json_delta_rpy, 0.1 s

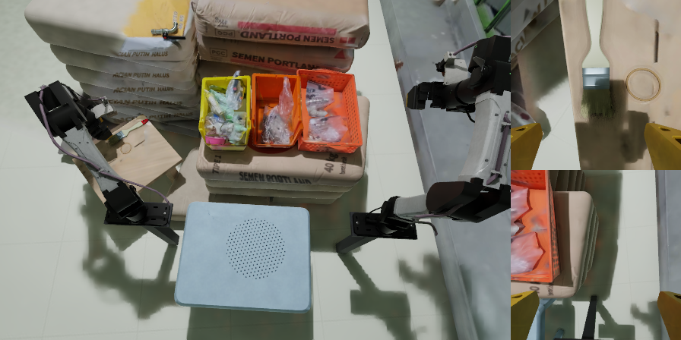R 273 -442 295, 45 3 -89, 1 -100 -3, 94. L 378 655 -106, 16 -19 -97, -77 -64 0, 80. Camera -237 22 954, 40 0 -92, 5 -100 2

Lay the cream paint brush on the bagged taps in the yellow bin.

{"left": {"position": {"x": 1.6, "y": -0.8, "z": -10.8}, "rotation": {"roll": 0.1, "pitch": 0.0, "yaw": 0.2}, "grip": 0.68}}
